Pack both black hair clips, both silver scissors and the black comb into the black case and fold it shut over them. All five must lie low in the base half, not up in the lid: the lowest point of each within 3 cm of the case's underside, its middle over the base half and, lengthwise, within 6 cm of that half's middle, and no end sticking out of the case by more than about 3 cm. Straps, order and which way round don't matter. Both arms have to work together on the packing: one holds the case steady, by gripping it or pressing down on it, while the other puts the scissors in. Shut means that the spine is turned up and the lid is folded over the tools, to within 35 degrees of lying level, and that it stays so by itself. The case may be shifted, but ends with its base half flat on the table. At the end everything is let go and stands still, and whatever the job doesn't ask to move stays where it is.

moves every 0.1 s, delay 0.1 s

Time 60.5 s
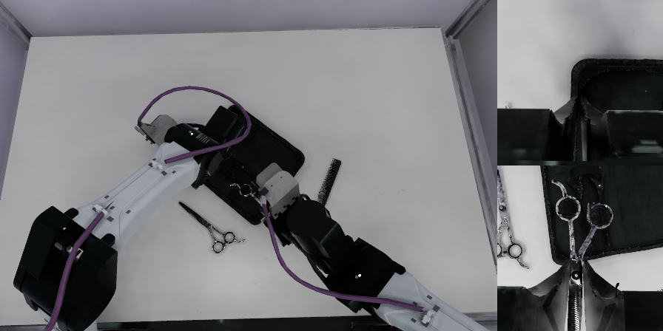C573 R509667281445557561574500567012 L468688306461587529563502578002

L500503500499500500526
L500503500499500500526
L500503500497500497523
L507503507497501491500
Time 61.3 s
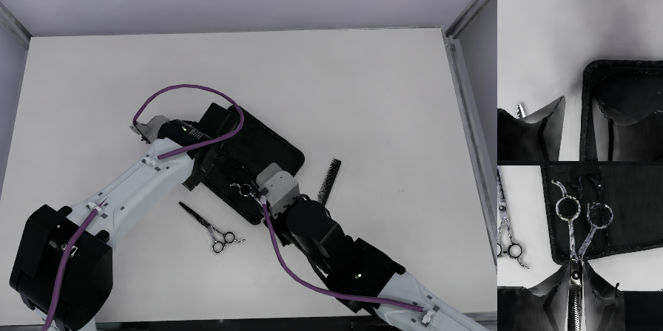C573 R509667281445557561574500567012 L466688304465591522563506578026

R489508516 L513502504484503477500
R486508519501502501490 L514502503483504477500
R485506520502503501490 L515501502483505477500
R485504521502503502490 L516500501483505476500
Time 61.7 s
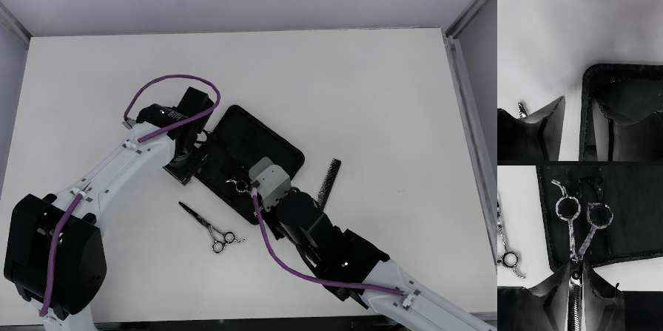C573 R506671285447559560575499566012 L465689304481598507563506577026

R489501516502503502490 L516499501488505481500
R489501514502503502490 L516498501490504482500
R491501512501503502490 L516498501492504484500
R491502512501503502490 L515497501492504485500
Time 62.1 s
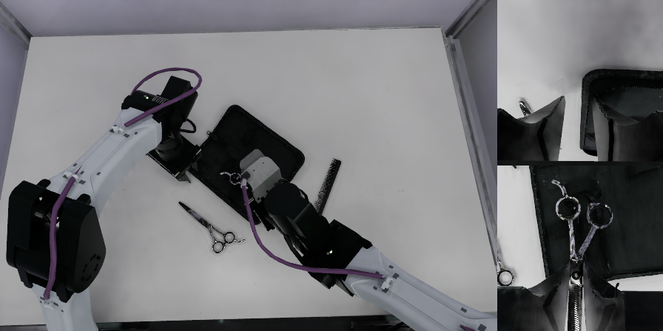C573 R503673289448559562576498565012 L465690304495600496564507576026

R493501509501502502490 L515497501494504487500
R494501508501502502490 L515497501495503488500
R494501508501502502490 L514497502496503489500
R493501509500502502490 L514497501495503489500
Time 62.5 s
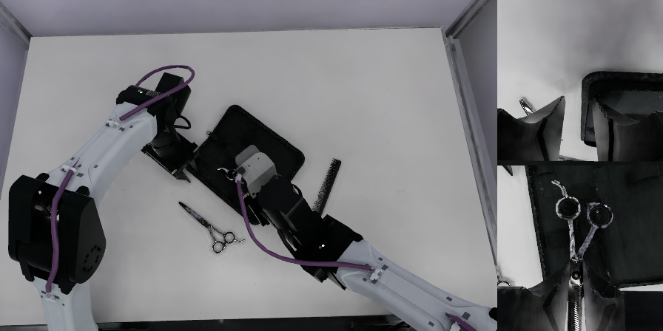C573 R501674292449559563577498564012 L465690304502599490565506576026

R493502509500502502490 L514496501495503488500
R494502508500502502490 L515496501495503489500
R496501506500502502490 L515496501497503490500
R498500504500502502490 L514496501498503491500
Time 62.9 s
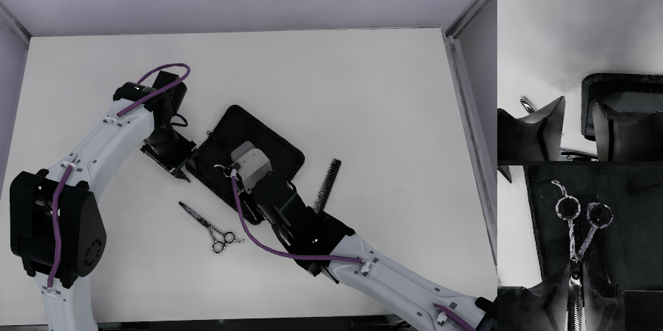C573 R499675294449558563577498564012 L465690304506599486566507575026

R499499503 L514496501499502492500
R499498503 L514496501499502492500
R499498503 L515496501499502492500
R499498502 L515496501499502492500
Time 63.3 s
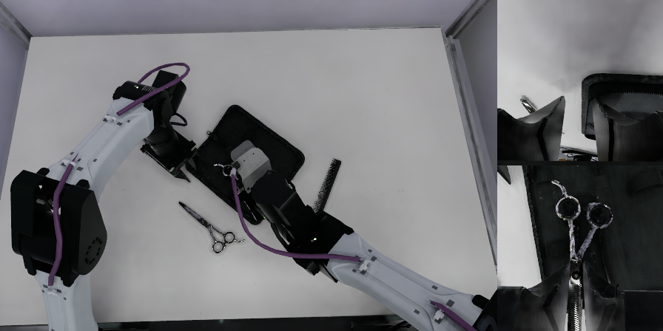C573 R499675294449558563577499563012 L465690304507599485566507575027

R499499502 L514496501499502492500
L515496501499502492500
L514496501499502492500
L515496501499502492500
L515496501499502492500
L515496501499502492500
L515496501499502492500
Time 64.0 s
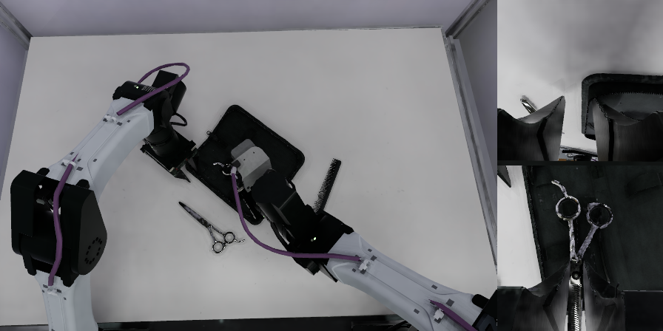C573 R498675294449558564578499563012 L465690304507599485566507575027

L517502502499502492500
L519508502499502493500
L517513501499502494500
L516518501499501495500
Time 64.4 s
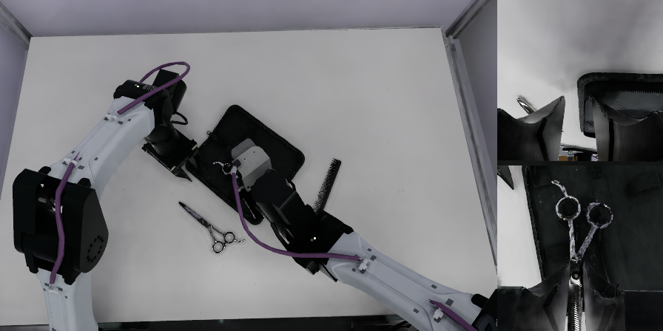C573 R498674295449558564578500563012 L466690304509599485567505574027

L515519501500501495500
L515521501500501495500
L515520501500501495500
L515520501500501495500
L515519501500501495500
L516517501500501495500
R493502505 L515516501500501496473
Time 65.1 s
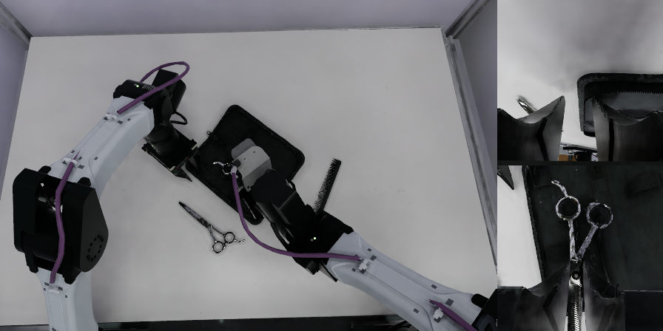C573 R498674295449557564578500563012 L466690304509598485567505574027

R485504510 L515516501500501496473
R476506516 L513515498499501497483
R473507516 L509515495
R476505512 L509515495
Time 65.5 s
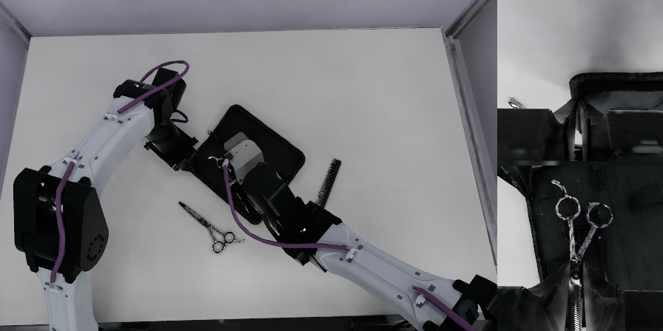C573 R494676299450558564578499562012 L468690306512598487567502574002

R478506506 L509515495
R481507502 L509515495
R482508499 L509515495
R482509497 L509515495
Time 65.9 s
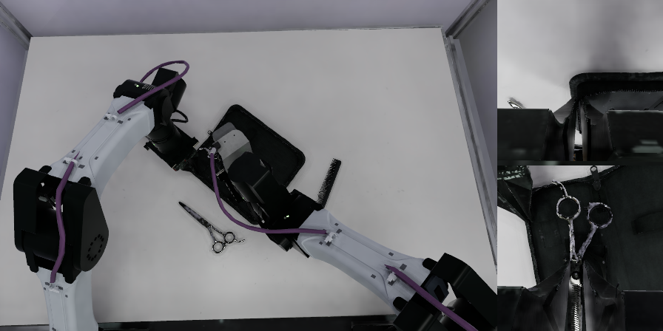C573 R489678304450557565579499561012 L468690306512598487567502574002

R485506496 L509515495
R487505495 L509512495
R489505494 L509509495
R489507494 L509506495
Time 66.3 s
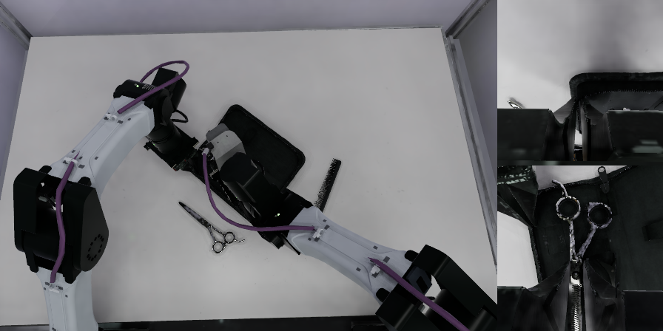C573 R486680304451558565579499561012 L468690306512598487567502574002

R489508493 L509503495
R490506493 L509503495
R492502493 L509503495
R493500494 L509504495
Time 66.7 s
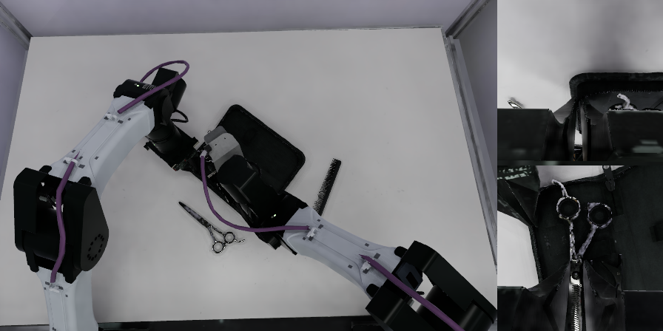C573 R485683304451558565579499561012 L468690306512598487567502574002

R493499494 L509504495
R494500493 L509504495
R494500493 L509504495
R494500493 L509504495
R494500493 L509504495
R494500493 L509504495
R494500493 L509504495
R495501493 L509504495
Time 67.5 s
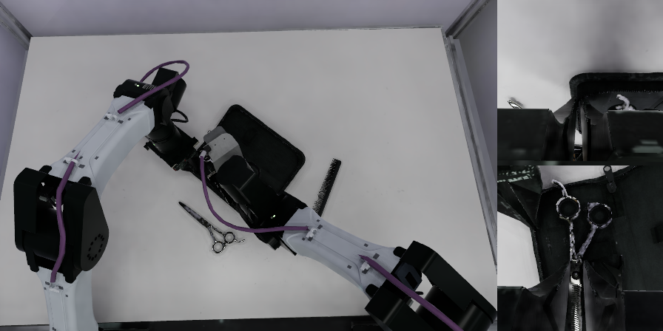C573 R485683304451558565579499561012 L468690306512598487567502574002

R497500496 L509504495
L509504495
L509504495
L509504495
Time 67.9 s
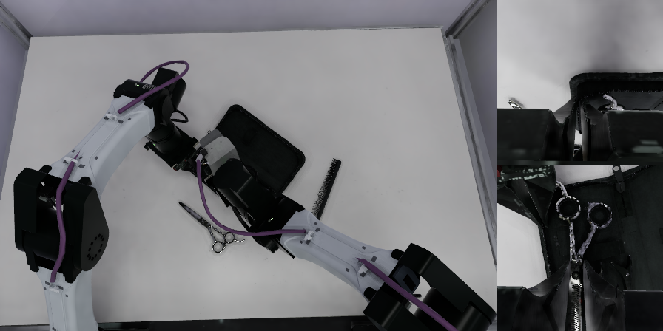C573 R483682302449558564578499562012 L468690306512598487567502574002

R501501497 L505504497499501499498
R500501494 L500504500500500500498
R500502492 L500504500
R500503491 L501504500
R502503492 L501504500
R504504494 L501504500
R505504495500501499514 L501504500
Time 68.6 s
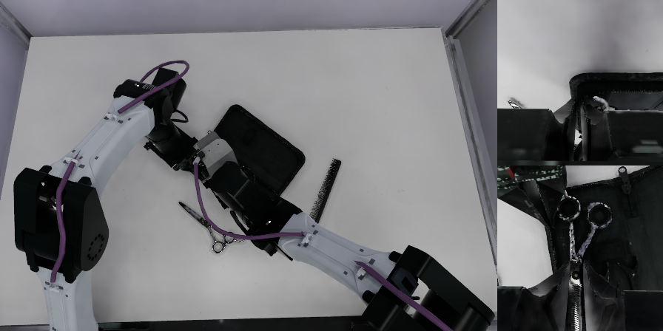C573 R482682301449557564578500562012 L468690306512598487567502574002

R506505495499501499513 L501504500
R506505495499500499512 L501504500
R506506493 L501504500
R507507493 L501504500
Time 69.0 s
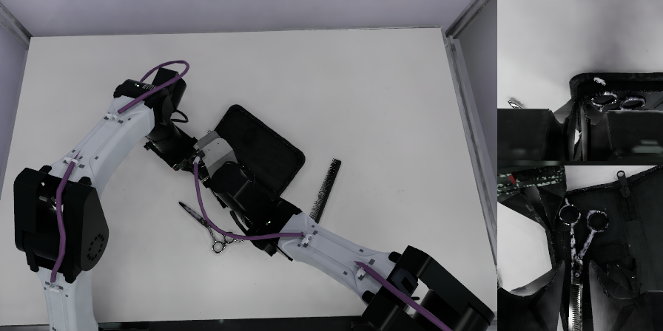C573 R481681302449555565579500562024 L468690306512598487567502574002

R507507493 L501504500
R507507493498500498500 L501504500
R507497493498500497500 L501504500
R507486493498500497500 L501504500
R516477492497504497500 L501504500
R522466492497508498500 L501504500
R534467493496515500509 L501504500
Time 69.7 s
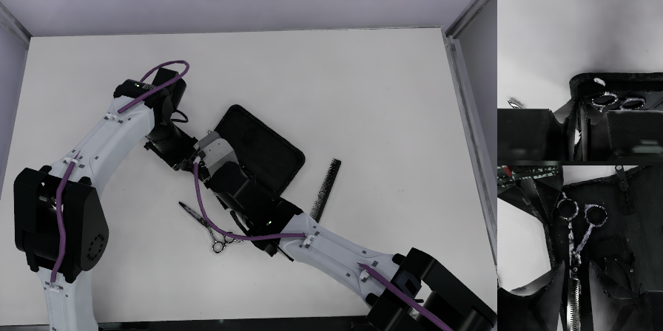C573 R483680301451558565579499561024 L468690306512598487567502574002

R545475494495520500509 L501504500
R539490493494517498507 L501504500
R548504491492519496506 L501504500
R558513490490522495506 L501504500
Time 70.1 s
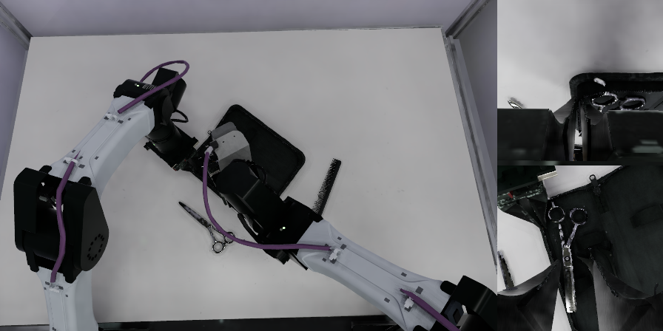C573 R489669301457556571587503550033 L468690306512598487567502574002

R553514491491519494500 L501504500
R556508491491521495506 L501504500
R557504491492522496506 L501504500
R549506490492518496500 L501504500
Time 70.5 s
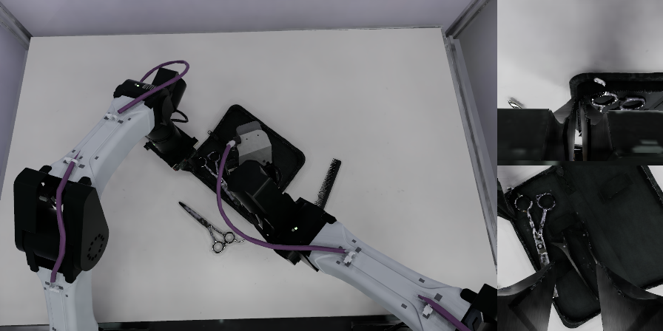C573 R498671300469560573593504536039 L468690306512598487567502574002

R556507489491521496506 L501504500
R558508488491523495506 L501504500
R551510487491519495505 L501504500
R556509486491520495507 L501504500
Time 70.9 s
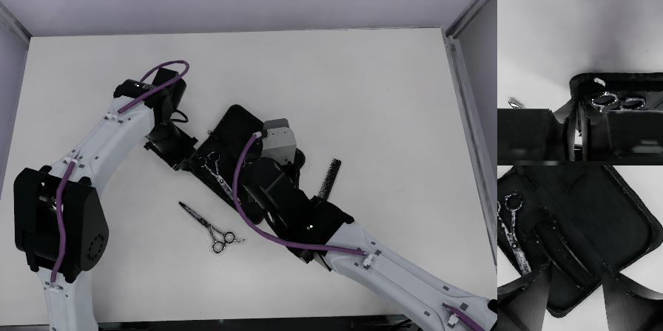C573 R510670301483564575598506517048 L468690306512598487567502574002

R559509485491521495506 L501504500
R556509485491519495500 L501504500
R560509485491520495506 L501504500
R561510483490520495506 L501504500
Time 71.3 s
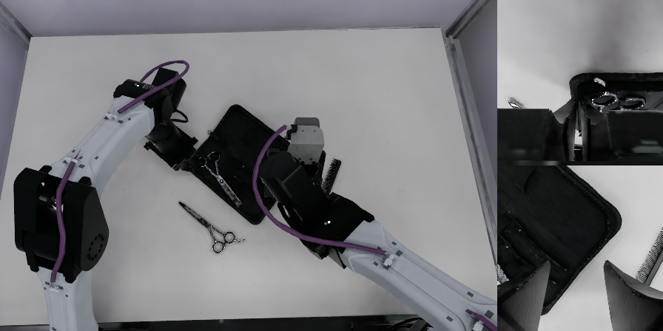C573 R520669301494567574600507501054 L468690306512598487567502575002

R558511482490519494500 L501504500
R556513481490521494505 L501504500
R552516481489523494500 L501504500
R547527481489523494500 L501504500
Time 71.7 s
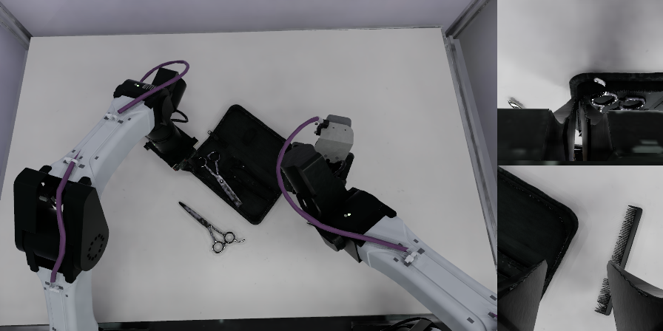C573 R533670301508571570598507482062 L468690306512598487567502575002

R543533482490521494500 L501504500
R535533484491516494500 L501504500
R528537483491510494500 L501504500
R523536484492507494500 L501504500
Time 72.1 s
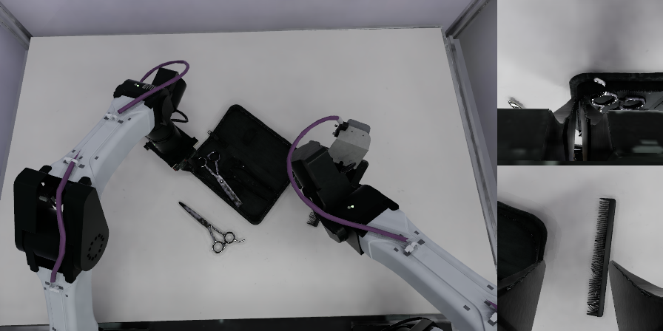C573 R539673300518573565594506467064 L468690306512598487567502575002

R520533486494505494500 L501504500
R518529488495504495500 L501504500
R517524489495503495500 L501504500
R517521490496503495500 L501504500
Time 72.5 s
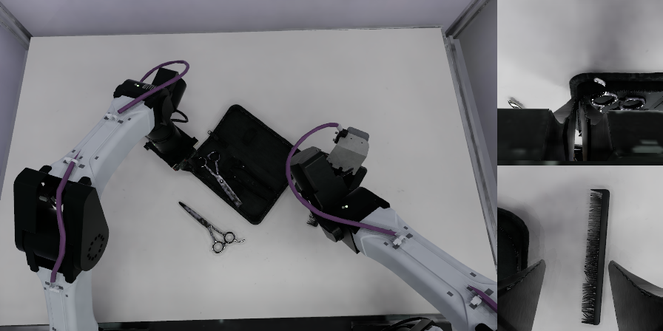C573 R541681299521575562593504463064 L468690306512598487567502575002

R517521490495503495500 L501504500
R518523488495503494500 L501504500
R518524487494503494500 L501504500
R518522487494502494500 L501504500
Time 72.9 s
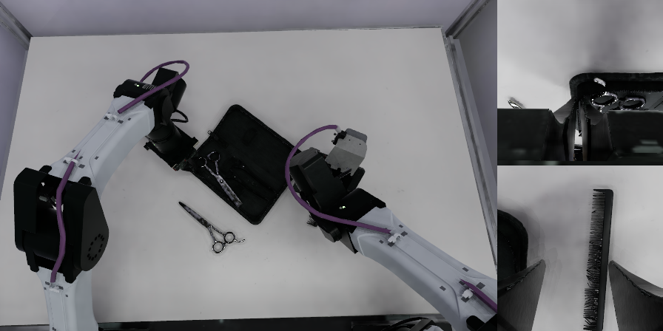C573 R541683299521575563593505463064 L468690306512598487567502575002

R518518488495502494500 L501504500
R518515488495502494500 L501504500
R518514487495502494500 L501504500
R518513487494502494500 L501504500
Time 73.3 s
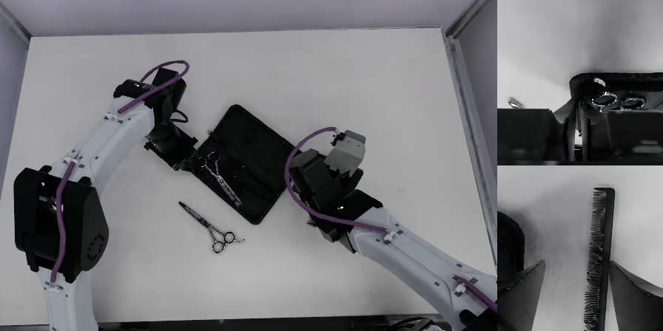C573 R541685299521575563593506463064 L468690306512598487567502575002

R519514486494502494500 L501504500
R519514486494502494500 L501504500
R519514486494502494500 L501504500
R519514486494502494500 L501504500
R519513486494502494500 L501504500
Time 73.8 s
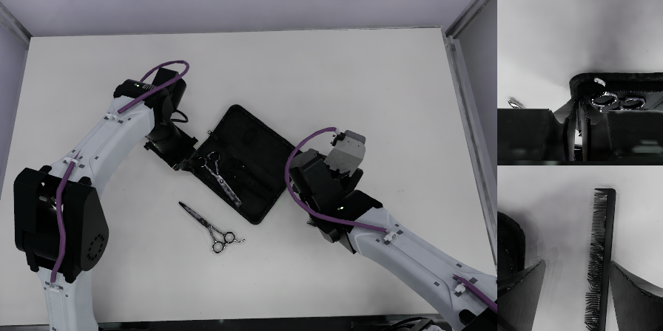C573 R540685300521574564593506463064 L468690306512598487567502575002

R519513486493502493500 L501504500
R519513486493502493500 L501504500
R519513486493502493500 L501504500
R519513486493502493500 L501504500
R500500500500500500500 L500500500
R500500500
R498499501
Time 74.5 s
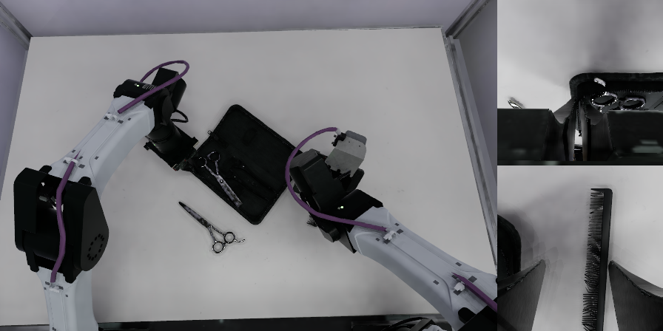C573 R541685299521575563592505462064 L468690306512598487567502575002

R498499500
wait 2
R500500499
hold
R501500499
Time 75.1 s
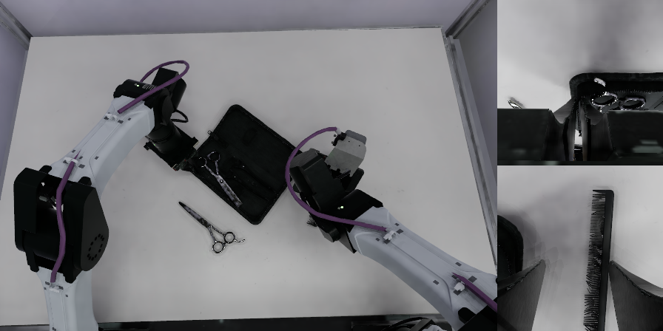C573 R541685300521574563592506462064 L468690306512598487567502575002

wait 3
R501501498
R501501498
hold
hold
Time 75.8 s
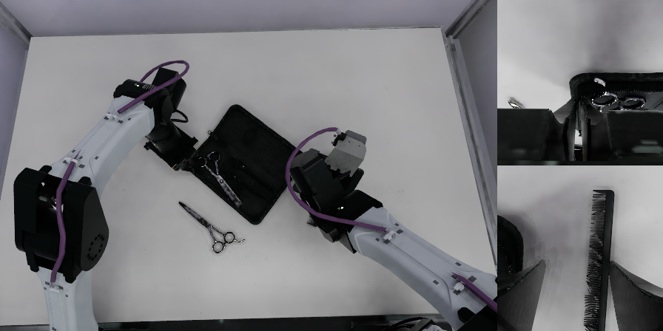C573 R541685300521574564592506462064 L468690306512598487567502575002

hold
hold
hold
hold
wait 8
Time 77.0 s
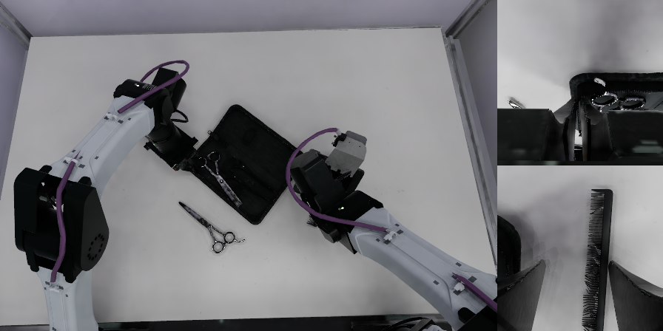C573 R541686300521574563593506462064 L468690306512598486567502575002

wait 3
R506500494497503497500
R510500489496505496500
R513500487495505495500
R514499487495506494500
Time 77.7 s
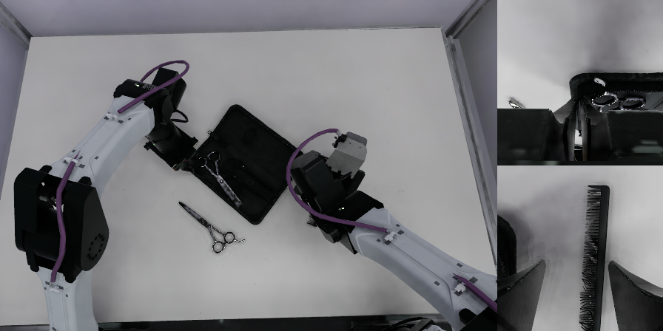C573 R542686299522575562593505462064 L468690306512598486567502575002

R513498489496507494500
R513499491497507494500
R511497494498506495500
R508498498500505496500
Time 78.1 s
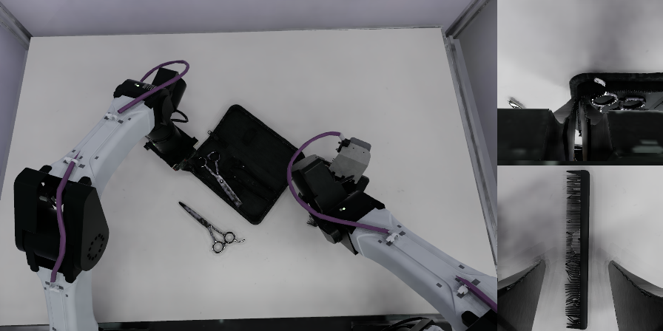C573 R545687295526578557591499459064 L468690306512598486567502575002

R506500501501504496500
R505502503502504497500
R505504503502503496500
R505504503502503496500
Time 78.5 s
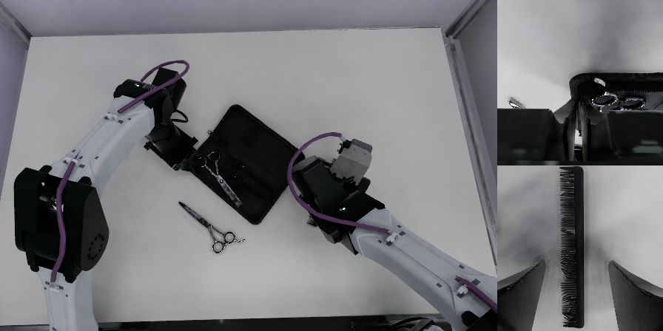C573 R546687294527579555591498458064 L468690306512598486567502575002

R505504502501503496500
R506504501501503496500
R506504500500503496500
R506505500500503496500
R506505500500503496500
R506505500500503496500
R506505500500503496500
R506504500500503496500
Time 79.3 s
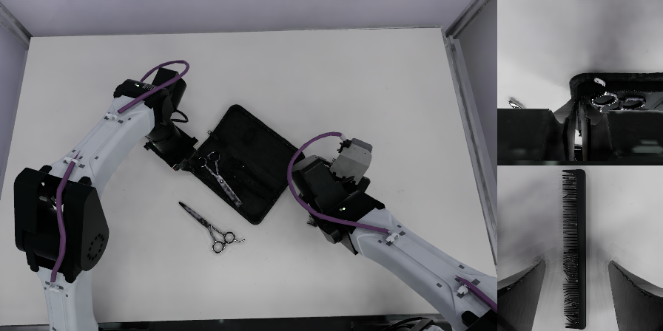C573 R545687294527578556591499458064 L468690306512598486567502575002

R505505500500503496500
R504504500500502497500
R503502500
R502502500
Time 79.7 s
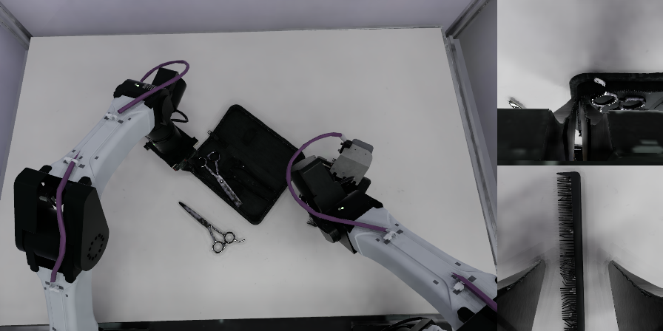C573 R546688294529577556590498456064 L468690306512598486567502575002

R502502500
R502502500
R502502499
R501502499
R502502500
R502502500
R502502499
R501502499
R501507499
R502511499
R502511499
R502509499
R502509497498500498460
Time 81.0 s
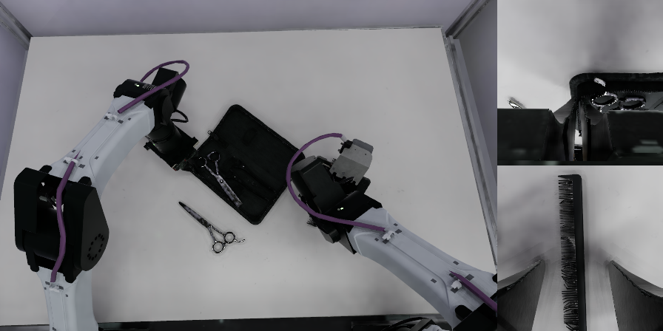C573 R546688295529576557590499456064 L468690306512598486567502575002

R503509496497500498460
R502509495497500498460
R502509494497500498473
R502509494497500498477
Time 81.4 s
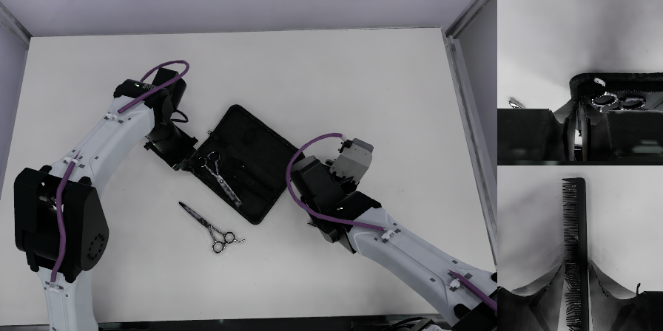C573 R546688296530576558589499455022 L468690306512598486567502575002

R501509494497500498478
R502509494497500498478
R502509494497500498478
R502497494497500498490
R502486494496500498490
R499470495497499498490
R496454497498498499490
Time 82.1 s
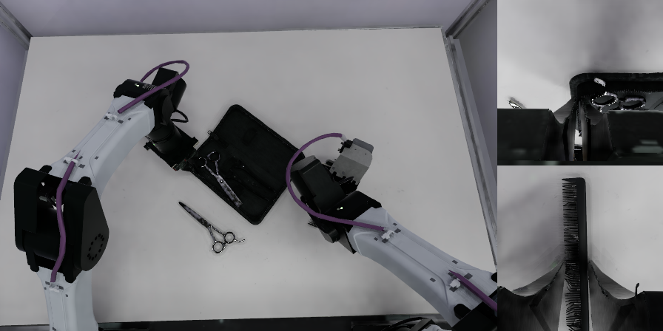C573 R547688295531576557589497455022 L468690306512598486567502575002

R486447502500490501490
R478449504501482501490
R473460501499475500490
R469469499497470500490
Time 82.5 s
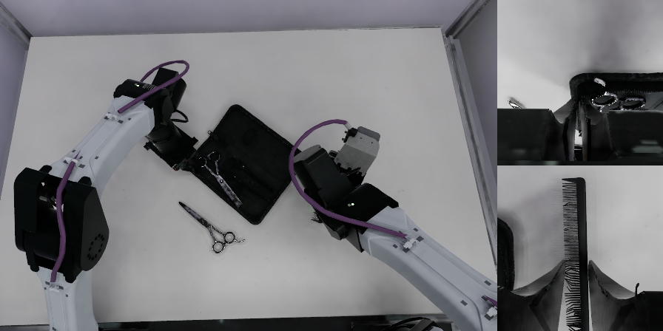C573 R545675297528575560592498460022 L468690306512598486567502575002

R463473501497468500490
R459474503498467501490
R454477506499466502490
R449480507500465503490
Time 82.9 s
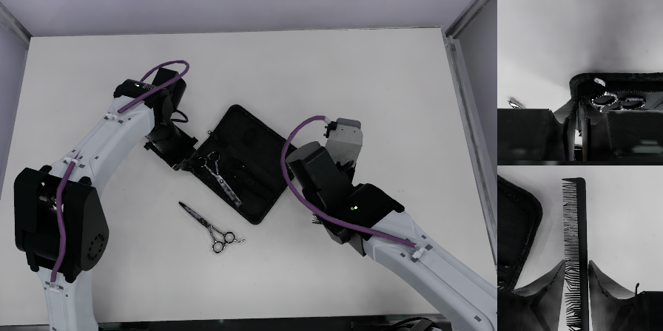C573 R538670296515577562599494484022 L468690306512598486567502575002

R444485509501465504490
R439490511501465505490
R437497512501465504490
R437501511501465504490
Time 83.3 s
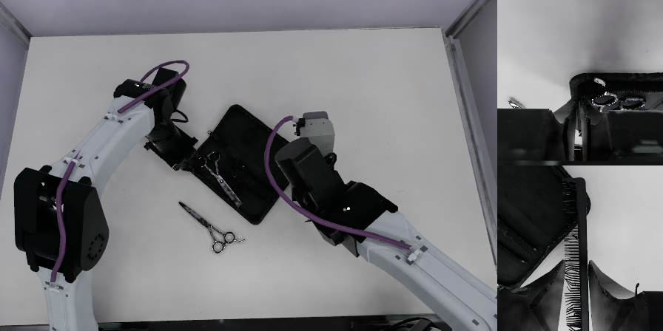C573 R527668298496578563599495512022 L468690306512598486567502575002

R438501510501465504490
R438498510502465505490
R437497511502465506490
R436497510502465506490
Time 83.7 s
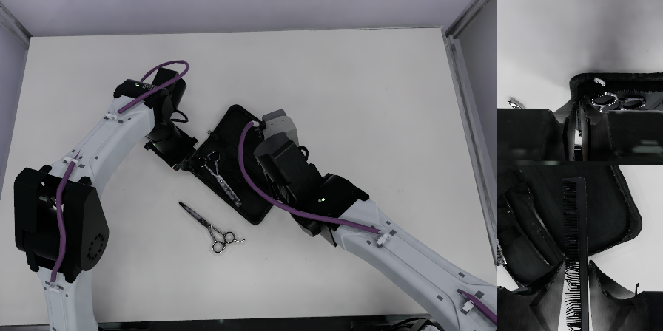C573 R516671299482579558593496535022 L468690306512598486567502575002

R438499508502466506490
R441501506502467506490
R453499502502474506490
R459501501502482505490
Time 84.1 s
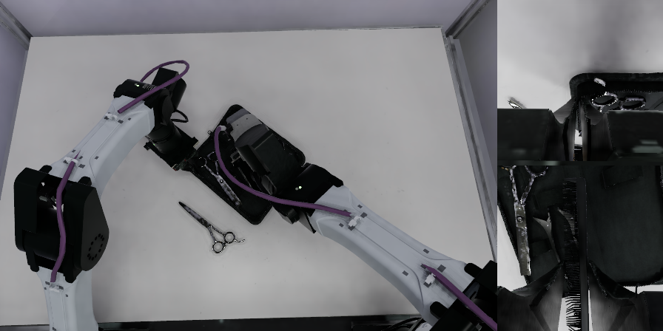C573 R503674301466579550581497559022 L468690306512598486567502575002

R463502499503488505490
R463503500503491506490
R466503500503492506490
R469501501502494506490
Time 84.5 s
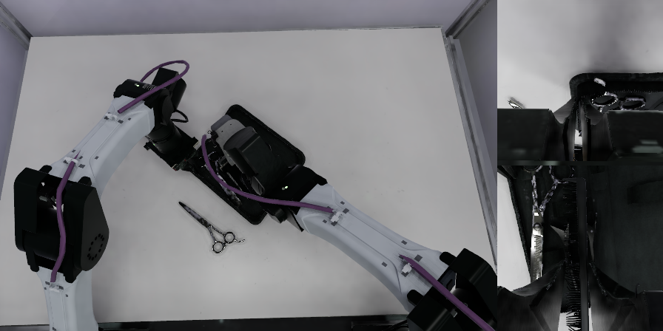C573 R496678301461580546574498567022 L468690306512598486567502575002

R473500502502495505490
R475500501502495505490
R476500501502495505490
R477499501503496506490
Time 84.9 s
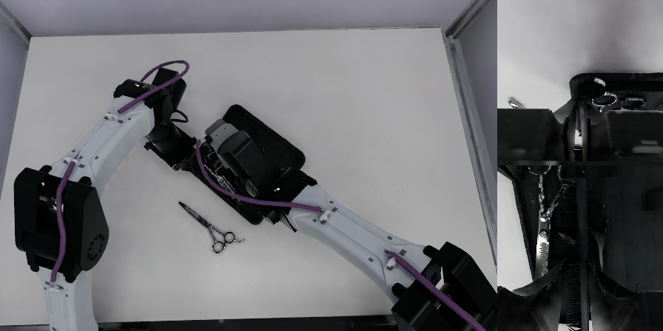C573 R494681300460580546573498568022 L468690306512598486567502575002

R478500501502496505490
R480499500502496505490
R483500498501496504490
R484499498501496504490
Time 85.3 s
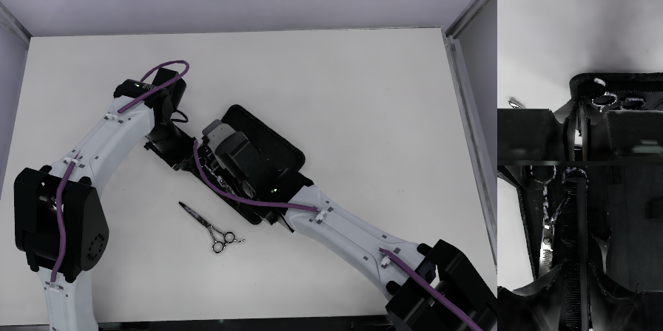C573 R492682301459578546573498569022 L468690306512598486567502575002

R484498498501496504490
R485498497500497504490
R486499497500497503490
R486499497500496503490
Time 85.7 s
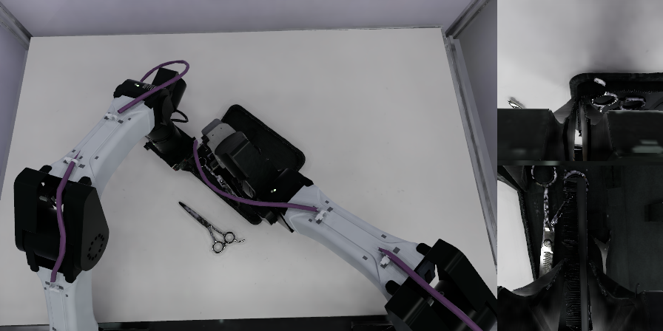C573 R492682301458578547573498569022 L468690306512598486567502575002

R486499497500496503490
R486499497500496503490
R486499497500496503490
R486499497500496503490
R486499497500497503490
R488497498500497503490
R491495500501498503490
R494494502
